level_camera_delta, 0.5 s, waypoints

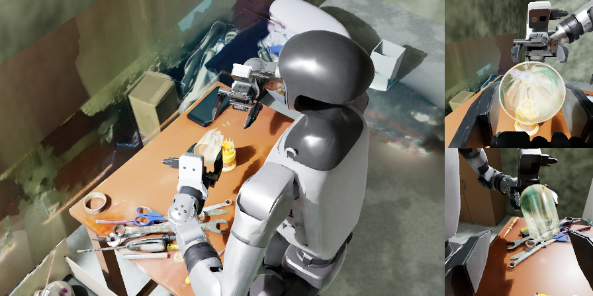R 10 883 852, -35 3 -94, -93 3 35, 72. L -39 888 770, 30 -8 95, 95 0 -30, 52. Camera 1049, -1 75 66, 100 1 0

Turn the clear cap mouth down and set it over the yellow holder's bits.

R497495496499496502501 L507494492510499497489
